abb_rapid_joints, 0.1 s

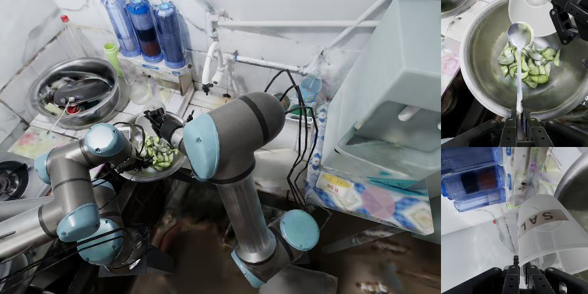R joints 119 -58 129 -243 -74 284, 443 193 228, 70 71 -12, -28 10 -95, 9. L joints 23 -144 141 -89 -76 -250, 243 220 183, 23 6 -97, 6 -100 -5, 12. Camera -131 -43 930, 51 -4 -86, -6 -100 1
T_ROB_R: MoveAbsJ [118.7,-58.4,128.8,-243.0,-73.6,283.9], vmax, fine, tool0;
T_ROB_R: g_MoveTo 9.5;
T_ROB_L: MoveAbsJ [22.9,-143.5,140.9,-89.4,-76.4,-250.0], vmax, fine, tool0;
T_ROB_L: g_MoveTo 12.3;

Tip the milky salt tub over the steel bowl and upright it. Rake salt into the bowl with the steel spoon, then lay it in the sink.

T_ROB_R: MoveAbsJ [120.3,-54.5,126.6,-247.6,-75.3,286.5], vmax, fine, tool0;
T_ROB_R: g_MoveTo 0.0;
T_ROB_L: MoveAbsJ [27.0,-143.2,141.2,-91.8,-76.5,-245.6], vmax, fine, tool0;
T_ROB_L: g_MoveTo 0.0;
